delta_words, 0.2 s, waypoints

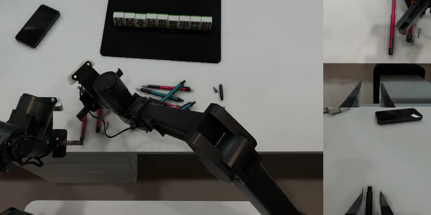R -210 821 391, -69 50 52, 60 0 80, 21. L -251 745 205, 0 97 26, 100 0 0, 22. Camera 850, 0 93 37, 100 0 0

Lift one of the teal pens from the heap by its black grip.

R up 1 away 2 cw 1 open 1 L right 0 tipaway 0 open 1
